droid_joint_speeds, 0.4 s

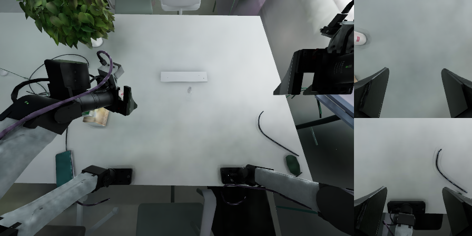R joints -11 85 110 -87 -5 -9, 274 -351 313, 46 0 -89, 0 -100 0, 87. L joints -13 71 60 -37 13 6, 303 204 187, 59 -37 -72, -44 -89 9, 81. Camera 90 -1 611, 31 0 -95, -1 -100 0

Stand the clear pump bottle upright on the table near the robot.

[0.00, 0.00, 0.00, 0.00, 0.00, 0.00, 0.00, -0.30, 0.32, -0.48, 1.20, 0.17, 0.04, 0.15]
